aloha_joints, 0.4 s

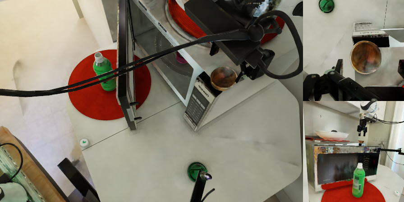R joints -19 26 -7 -78 2 105 -6, 631 -295 366, 0 -3 -100, 35 94 -3, 83. Camera 310 -344 737, 34 30 -89, 64 -77 -1
[-0.335, 0.459, -0.121, -1.362, 0.036, 1.829, -0.099, 1.00]

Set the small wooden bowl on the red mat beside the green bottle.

[-0.357, 0.535, -0.115, -1.232, 0.061, 1.764, -0.122, 1.00]
